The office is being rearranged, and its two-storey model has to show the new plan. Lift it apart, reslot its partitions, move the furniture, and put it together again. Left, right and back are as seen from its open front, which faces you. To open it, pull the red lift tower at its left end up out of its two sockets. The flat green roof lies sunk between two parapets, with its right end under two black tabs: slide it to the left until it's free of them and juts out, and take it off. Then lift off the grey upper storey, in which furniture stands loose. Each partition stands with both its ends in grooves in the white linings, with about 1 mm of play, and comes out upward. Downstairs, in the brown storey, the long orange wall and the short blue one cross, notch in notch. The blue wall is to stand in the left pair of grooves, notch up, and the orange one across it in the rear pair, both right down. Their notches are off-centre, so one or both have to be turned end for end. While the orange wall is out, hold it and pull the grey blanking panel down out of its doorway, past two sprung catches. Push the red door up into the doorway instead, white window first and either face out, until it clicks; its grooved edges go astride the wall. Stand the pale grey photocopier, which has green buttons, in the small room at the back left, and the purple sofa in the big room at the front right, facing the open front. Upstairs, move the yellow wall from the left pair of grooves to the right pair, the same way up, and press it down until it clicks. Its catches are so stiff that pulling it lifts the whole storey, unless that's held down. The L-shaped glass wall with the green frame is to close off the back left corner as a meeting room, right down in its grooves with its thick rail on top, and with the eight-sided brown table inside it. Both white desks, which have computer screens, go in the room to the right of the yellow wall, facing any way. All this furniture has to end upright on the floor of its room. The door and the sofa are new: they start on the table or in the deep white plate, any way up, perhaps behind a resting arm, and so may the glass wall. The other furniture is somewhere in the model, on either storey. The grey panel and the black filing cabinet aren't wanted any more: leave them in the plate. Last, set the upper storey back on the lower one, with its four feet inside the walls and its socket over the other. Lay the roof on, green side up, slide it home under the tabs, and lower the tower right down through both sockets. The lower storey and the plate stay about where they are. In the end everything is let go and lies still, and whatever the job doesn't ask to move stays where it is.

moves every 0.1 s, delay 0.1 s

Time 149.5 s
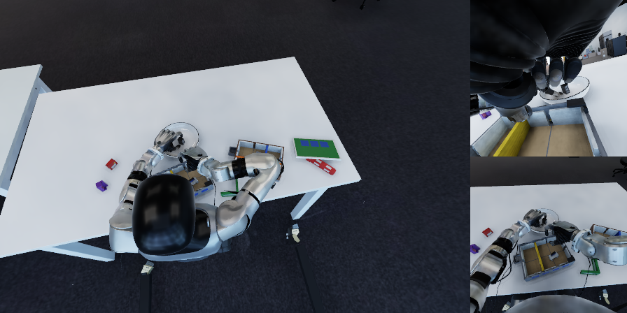C560 R447682345450586491552521417024e519647326 L435700384544581540524447581033e409673311

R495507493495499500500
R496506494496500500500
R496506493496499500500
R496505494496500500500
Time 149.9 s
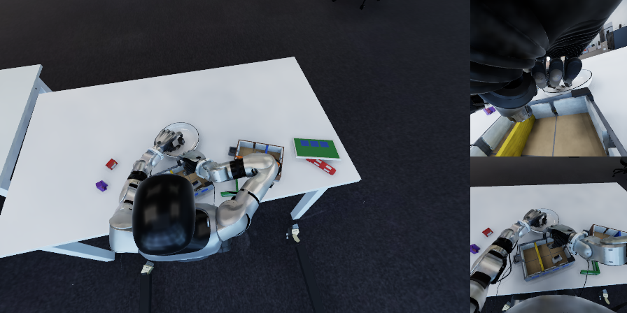C560 R446685343450585485552516416024e517648327 L435700384544581540524447581033e409673311

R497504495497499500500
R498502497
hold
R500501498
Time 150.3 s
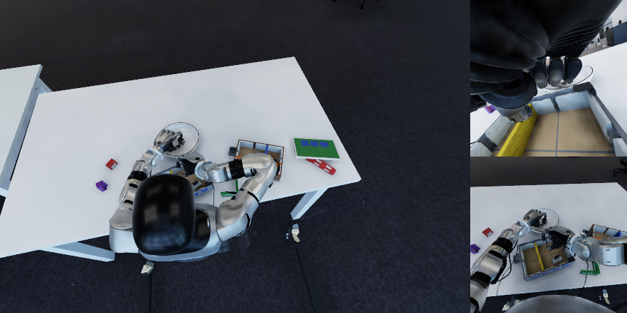C560 R445685342450585483552514416024e516649327 L435700384544581540524447581033e409673311

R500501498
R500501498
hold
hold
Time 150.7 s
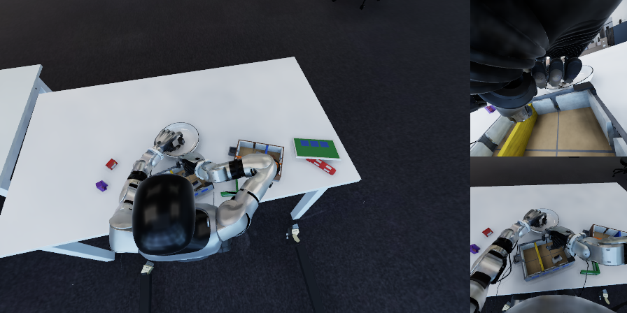C560 R445685342450585483552514416024e516649327 L435700384544581540524447581033e409673311

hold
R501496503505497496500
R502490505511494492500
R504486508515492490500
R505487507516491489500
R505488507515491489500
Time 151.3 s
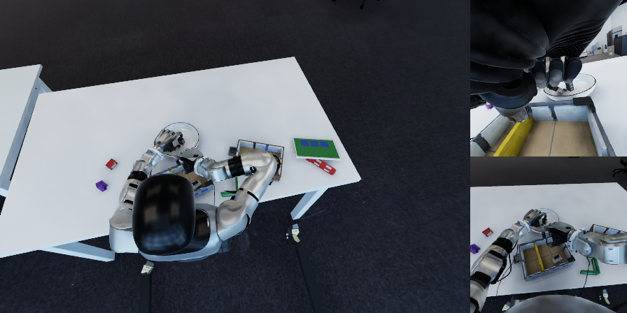C560 R446682344458590490559519422024e516644328 L435700384544581540524447581033e409673311

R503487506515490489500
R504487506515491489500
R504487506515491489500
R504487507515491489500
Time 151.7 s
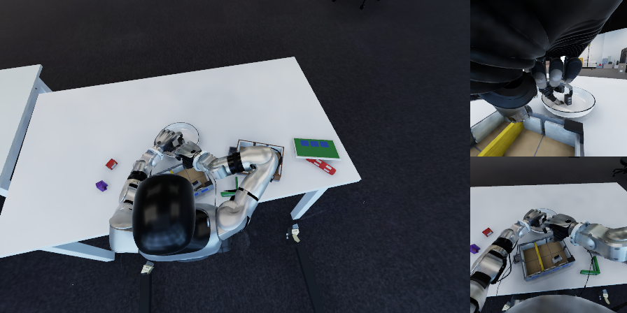C560 R447677347471596503570524433024e515637327 L435700384544581540524447581033e409673311

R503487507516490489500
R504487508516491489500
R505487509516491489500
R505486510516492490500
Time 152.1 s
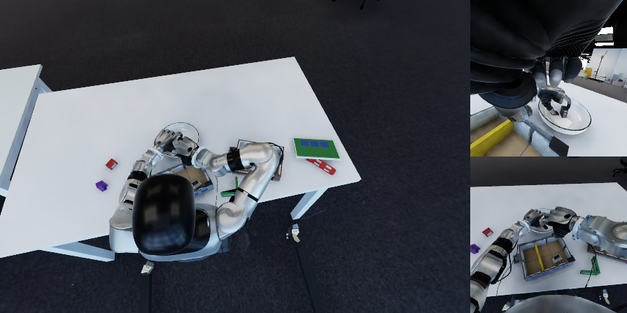C560 R448673348482597518581525447024e515630325 L435700384544581540524447581033e409673311

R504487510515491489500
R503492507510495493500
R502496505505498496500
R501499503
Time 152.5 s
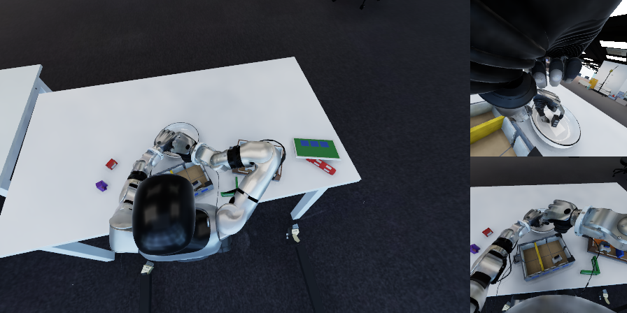C560 R449669350489595531588524458024e515626324 L435700384544581540524447581034e409673311

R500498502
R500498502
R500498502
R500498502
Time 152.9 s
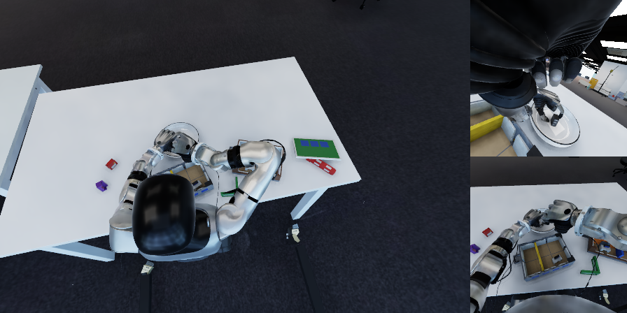C560 R450669350490595531588523458024e515626324 L435700384544581540524447581034e409673311

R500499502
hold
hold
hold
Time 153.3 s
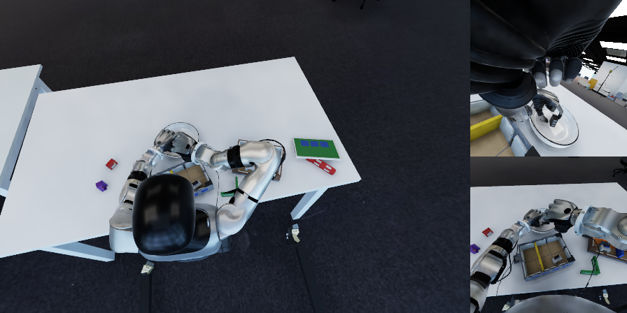C560 R450669351490594532588523458024e515626324 L435700384544581540524447581034e409673311

hold
R501505495494503499509
R503510490487505498509
R504514485481508497505
R504515483480508497500
R504515482479508497500
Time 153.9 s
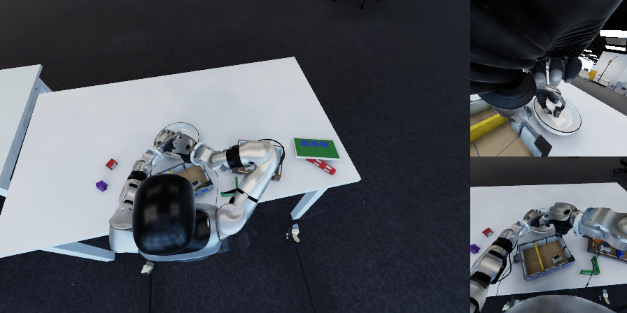C560 R451672348495598518585513449027e514626324 L435700384544581540524447581034e409673311

R504515483479508497500
R504515482479508497500
R504515483480508496500
R504515484480509496500
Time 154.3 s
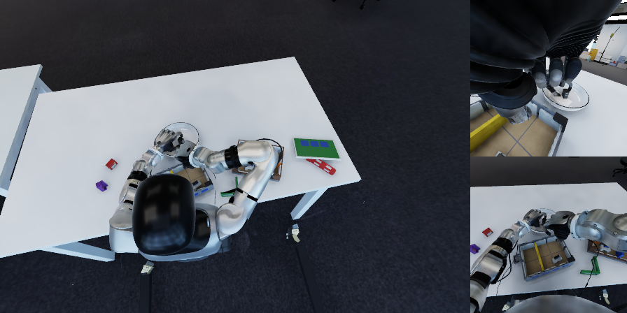C560 R452677343501600496580497440028e513627325 L435700384544581540524447581034e409673311

R504515484480509496500
R504513485481508497500
R503511487483507498500
R502509489486506498500
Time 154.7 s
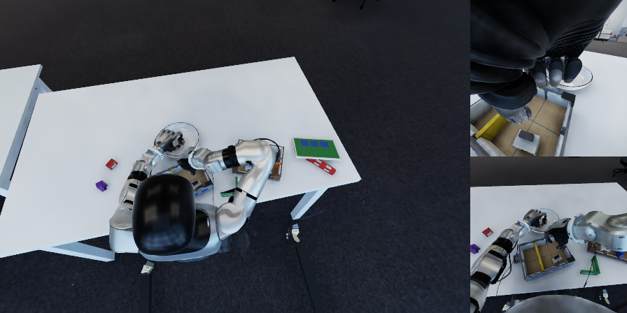C560 R454682338504597475573480435028e512629326 L435700384544581540524447581034e409673311

R501506492491504499500
R501505493492503499500
R501505493492503499500
R501506492491503499500
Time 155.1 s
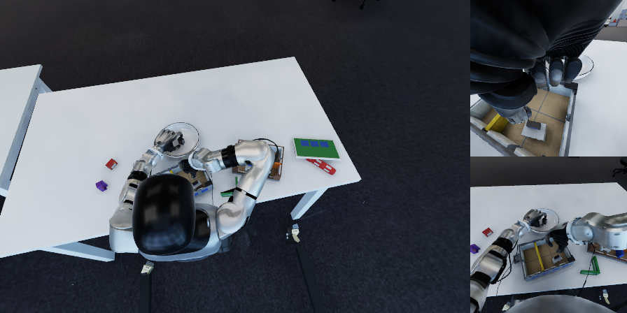C560 R454684337504594466570473434028e512630327 L435700384544581540524447581034e409673311

R501506491491503499500
R501505491491503499500
R501503493493502499500
R500501496496501500500
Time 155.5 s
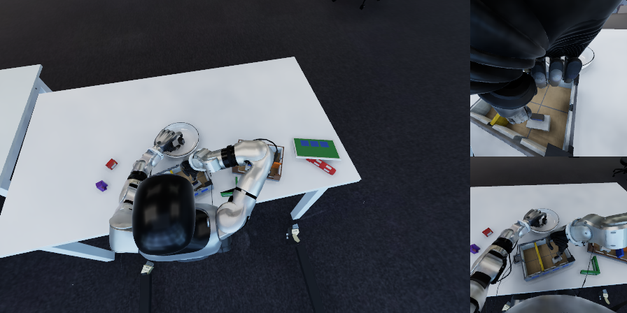C560 R455685335505591459567467434028e511631328 L435700384544581540524447581034e409673311

R500501497
R499500497
R499500497
R499500497
R499500497
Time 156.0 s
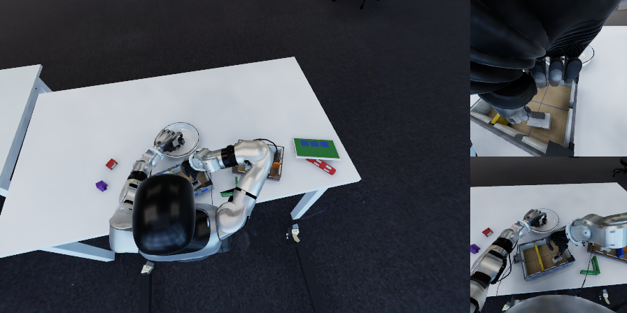C560 R455685335504590458567466434028e511631328 L435700384544581540524447581034e409673311

hold
hold
hold
hold
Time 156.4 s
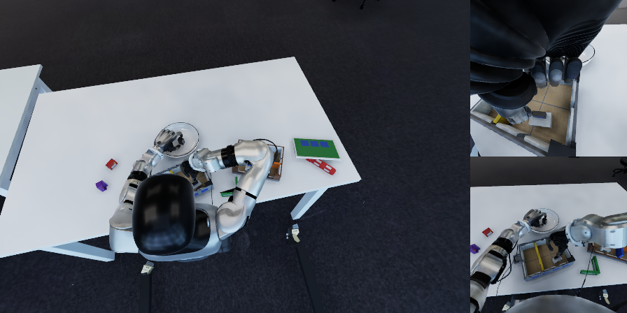C560 R455685334504590457567466434028e512632328 L435700384544581540524447581034e409673311

R505507498499503500500
R508512497499505500500
R510515497499506499500
R508510498500504498500
R505509499
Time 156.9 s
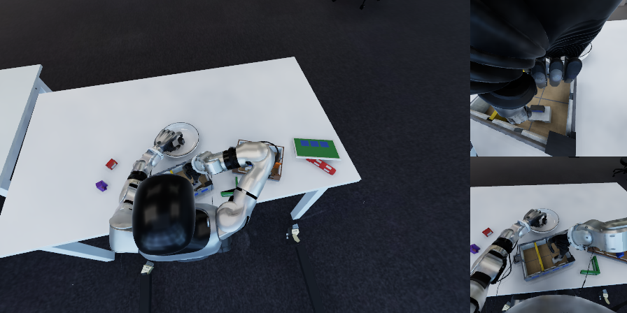C560 R456689333501590456564465431028e513634328 L435700384544581540524447581034e409673311

R504509500
R503511500
R503508500
R502507501
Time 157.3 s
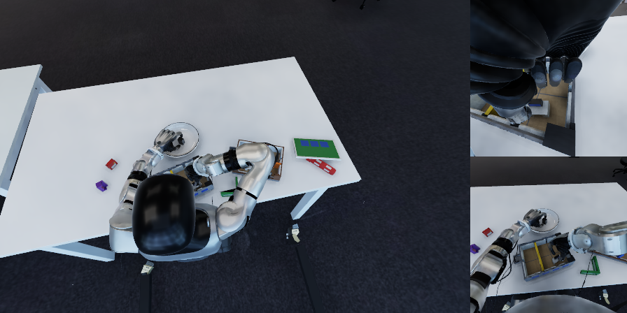C560 R457691333501589455563464431028e513635328 L435700384544581540524447581034e409673311

R502508502
R502510502
R502508502
R501504503501500500470
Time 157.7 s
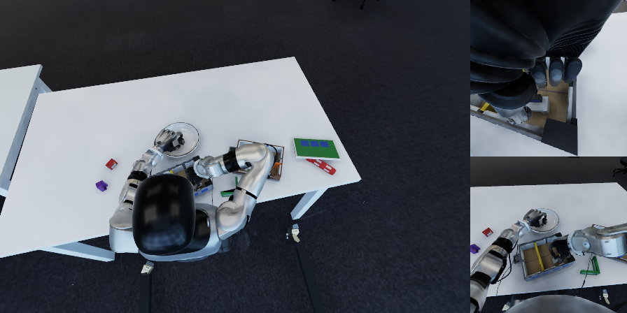C560 R457694332502589454563464431028e512636329 L435700384544581540524447581034e409673311

R501502503501500500470
R501501502501500499493
R502501502
R502501502
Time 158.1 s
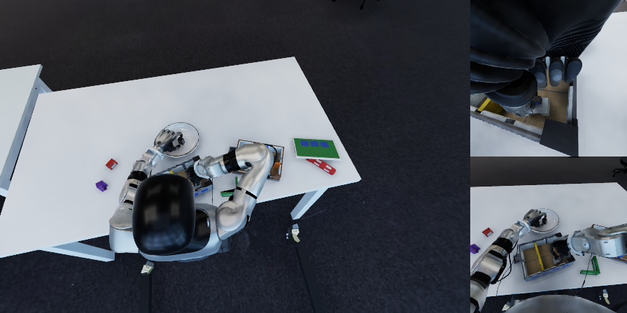C560 R457694332501589454563464432008e512637329 L435700384544581540524447581034e409673311

R502501502
R501501502
hold
hold
hold
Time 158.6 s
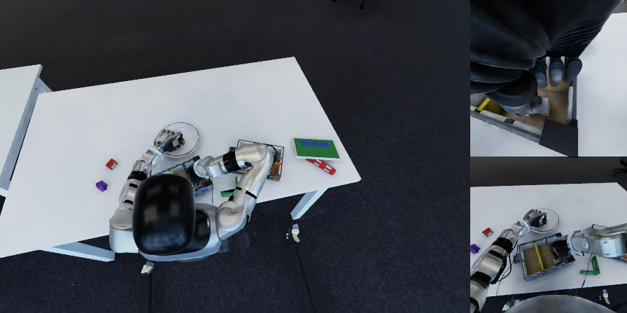C560 R457694332502589455564464432008e512636328 L435700384544580540524447581034e409673311

hold
R501488501
R501475501
R499464498
R496462494498497502497
R497472494497490502497
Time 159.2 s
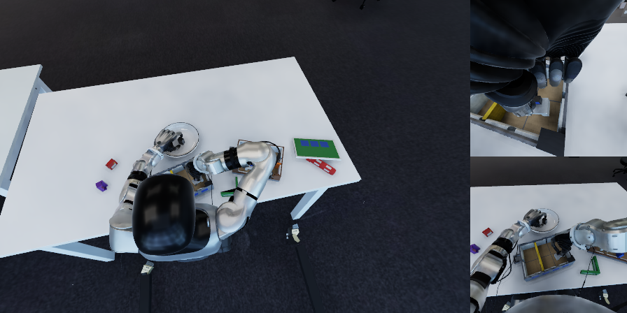C560 R458685335503591458561465429008e514631326 L435700384544580540524447581034e409673311

R498481495497482502497
R499490497498477502497
R500495500500475501497
R500499499500474501497
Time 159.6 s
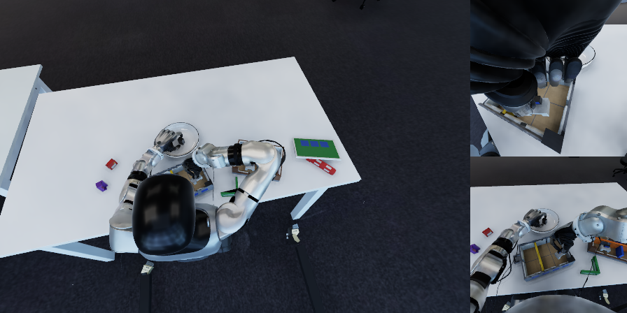C560 R458680334511589456576464446008e516630325 L435700384544580540524447581034e409673311

R500501500500475501497
R500501499500475501497
R500501499500475501497
R501501499500475501497
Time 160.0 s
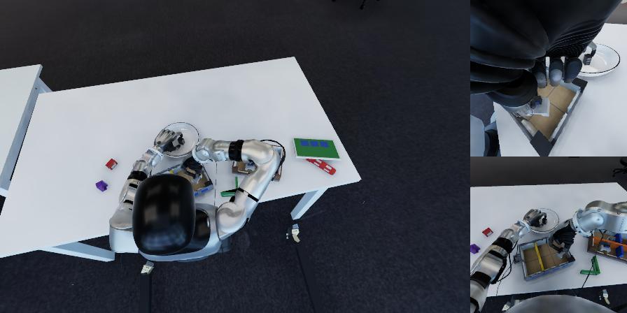C560 R459681334523589461588464469008e515632326 L435700384544580540524447581034e409673311

R501501499499475501497
R501500500499475501497
R500499500499475502497
R500498500500475502497
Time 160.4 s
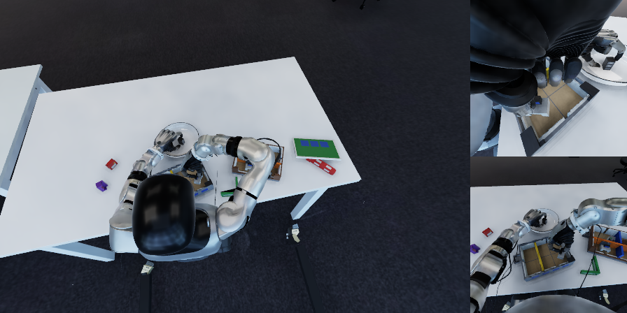C560 R460683335534589468593463495008e511635329 L435700384544580540524447581034e409673311

R500498500500475502497
R500498500499475502497
R500498500499475503497
R500497499499484503497
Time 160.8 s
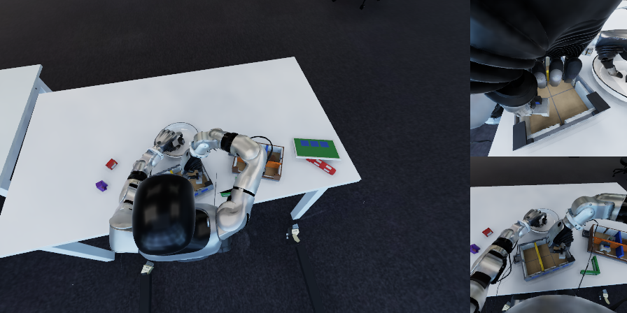C560 R461684335541589478591463519008e507637331 L435700384544580540524447581034e409673311

R499495499499492503497
R498495499499498502497
R497496498
R497496497499499503497
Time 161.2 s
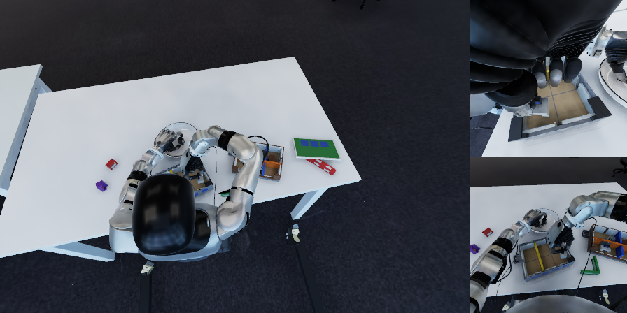C560 R461684336543589482589463527008e505638332 L435700384544580540524447581034e409673311

R497496497499499503497
R497496497
R498498498
R498498498
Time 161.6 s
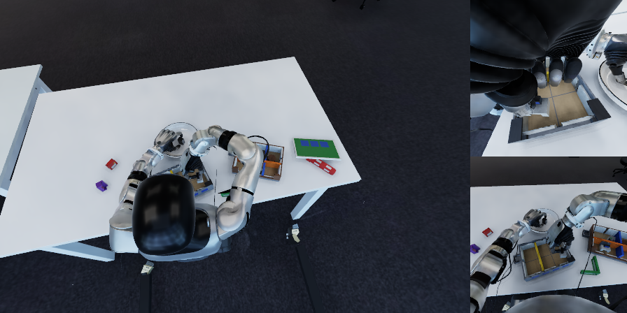C560 R461684335541589483589464528008e505638332 L435700384544580540524447581034e409673311

R498499499
hold
hold
hold
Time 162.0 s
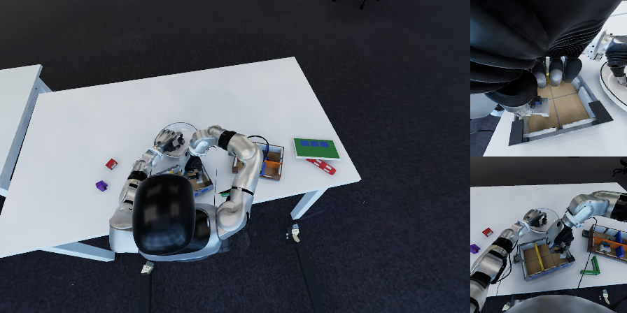C560 R461683335541590482589465528008e505638332 L435700384544580540524447581034e409673311

hold
R499506498498501503497
R498510497497502505497
R499511498499501504497
R501510501
R501510502
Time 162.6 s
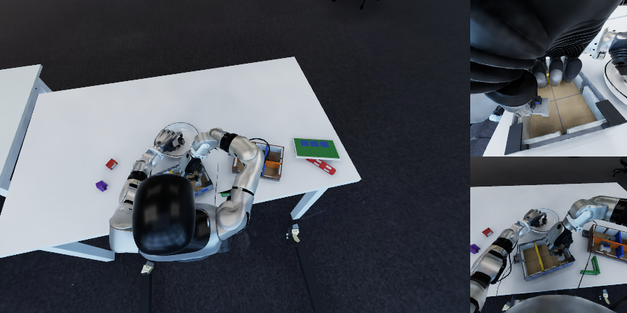C560 R460686334536591478591471528008e506641332 L435700384544580540524447581034e409673311

R502510502
R501510502
R501510502
R501509502
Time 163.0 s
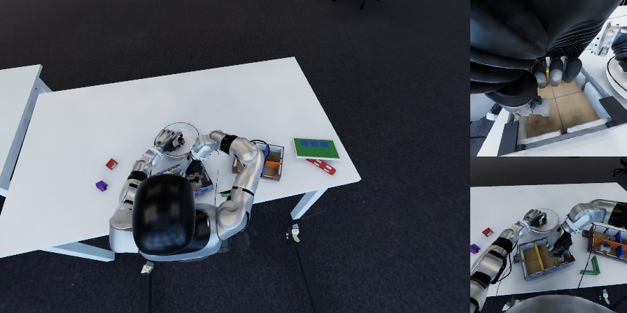C560 R460689333536591479591471529008e506642332 L435700384544580540524447581034e409673311

R502506503
R502503503
R501502503
R501502502
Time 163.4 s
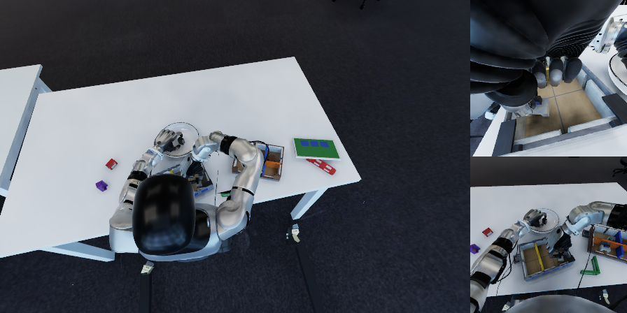C560 R460690333536591479591471529008e506643332 L435700384544580540524447581034e409673311

R501502502
R502502502
R502501502
hold
hold
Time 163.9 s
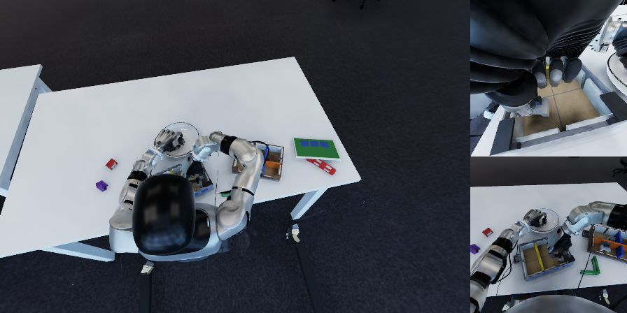C560 R460691334536591480591470528008e506643332 L435700384544580540524447581034e409673311

hold
R500503500
R500506500
R500507500
R499507500
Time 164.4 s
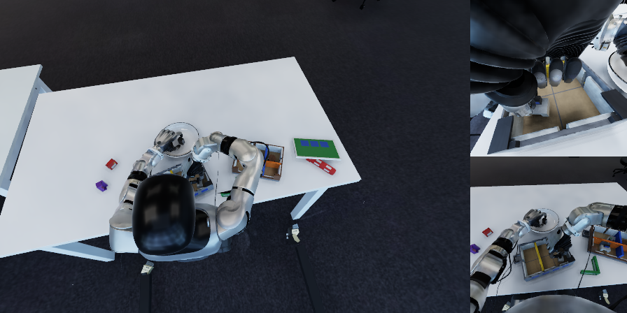C560 R460692334536591480591470528008e506644332 L435700384544580540524447581034e409673311

R499508501
R499508501
R500505501
R500503500
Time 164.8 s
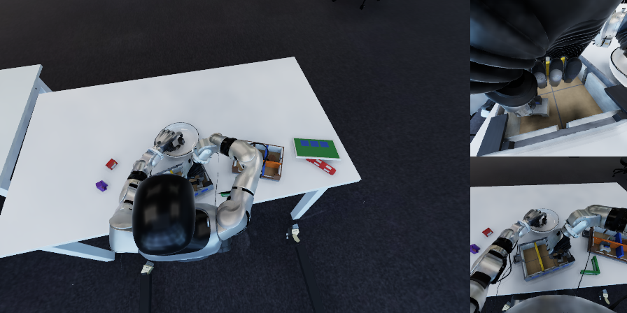C560 R460694334536591479591471528008e505645332 L435700384544580540524447581034e409673311

R500500500
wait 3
R501501501501500500528
R501501501501500500528
R500501500500500500517
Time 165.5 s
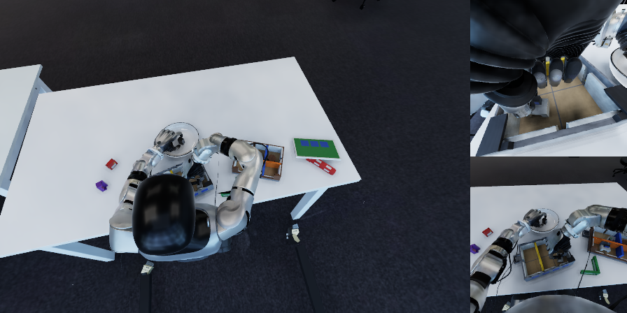C560 R460694334536591480591470528018e505645332 L435700384544580540524447581034e409673311

hold
hold
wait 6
R500487500
R500474500
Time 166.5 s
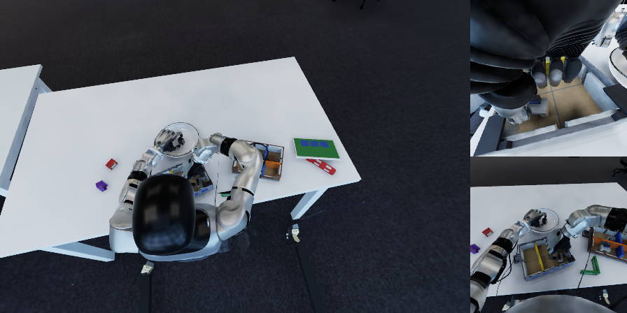C560 R460694334535591480592471528027e506644332 L435700384544580540524447581034e409673311

R498467499503498502500
R495468496504497504500
R490480494509495508500
R484489494514494512500
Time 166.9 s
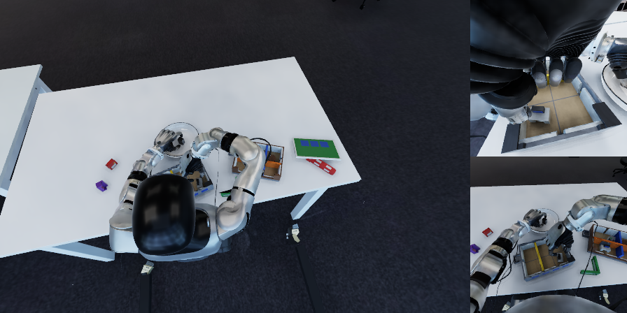C560 R459684334533593483592472528027e507639331 L435700384544580540524447581034e409673311

R482499495518492513500
R482502497519492514500
R481503497519492514500
R481502497520493515500
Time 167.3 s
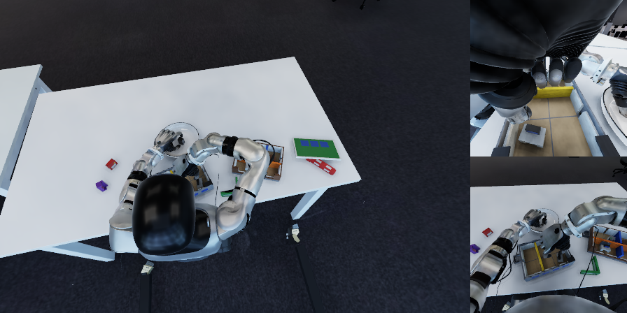C560 R454684331519598501593482532027e510639330 L435700384544580540524447581034e409673311

R481502497520493515500
R481502498520493516500
R481501498519493514500
R483500499518494513500
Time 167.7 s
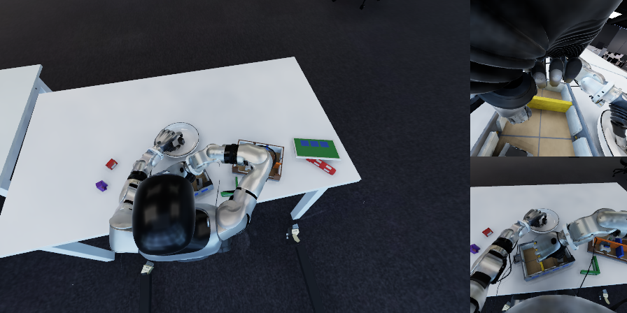C560 R448686329502598521593491536027e512643329 L435700384544580540524447581034e409673311

R486499500515495511500e502515499
R491498501510496507500e502512499
R492497501509497506500
R492497501510497506500
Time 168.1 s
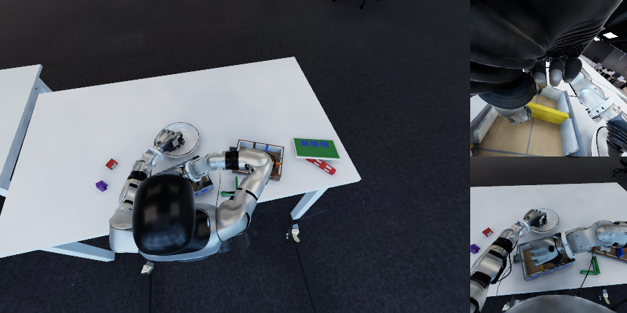C560 R445687329491594533592495539027e513648329 L435700384544580540524447581034e409673311

R491499499511496508500
R489498499511496508500
R491498499509497507500
R494497500506498504500
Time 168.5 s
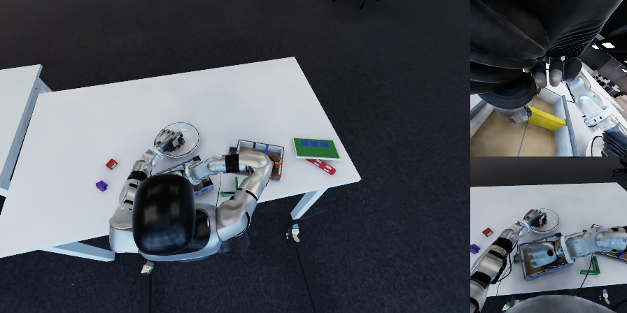C560 R442688328483589541590498543027e513650329 L435700384544580540524447581034e409673311

R497497501504499502500
R498498500503499501500
R498498500502499501500
R499497501
